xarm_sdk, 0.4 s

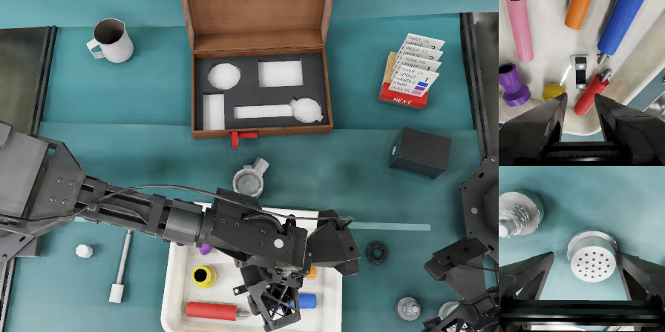R -183 -333 19, 0 1 -100, 43 -90 -1, 64. L -128 -1 90, -12 19 -97, -93 -35 5, 27. Camera -159 -11 792, 30 3 -95, 2 -100 -2
right.set_servo_cartesian([-183.1, -333.5, 19.1, -179.5, -0.2, 25.5])
right.set_gripper_position(789)
left.set_servo_cartesian([-128.3, -1.5, 90.3, 177.2, 13.0, -70.0])
left.set_gripper_position(329)

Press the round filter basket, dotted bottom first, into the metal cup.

right.set_servo_cartesian([-179.0, -336.7, 16.8, -180.0, -0.1, 25.1])
right.set_gripper_position(0)
left.set_servo_cartesian([-128.3, -1.4, 90.1, 177.2, 13.0, -70.0])
left.set_gripper_position(322)
